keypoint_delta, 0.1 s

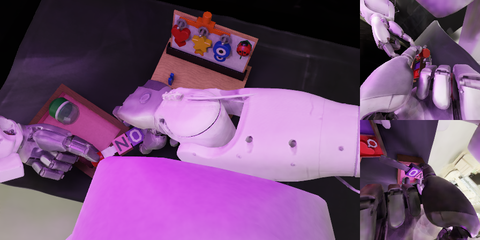R -84 613 149, -15 98 -12, 53 -2 -85, 47, tips -53 -67 201, -50 -124 200, -26 -77 97, -6 -78 92, 12 -86 82. L -164 624 99, 92 0 -40, 0 100 1, 18, tips -45 83 193, -43 113 194, -27 81 95, -5 83 90, 13 89 80. Camera 794, 0 96 28, 100 0 0

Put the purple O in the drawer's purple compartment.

R499503499498500505502500497t500500500i500500500 L500500500500482500500519500t500500500i500500500m500500500
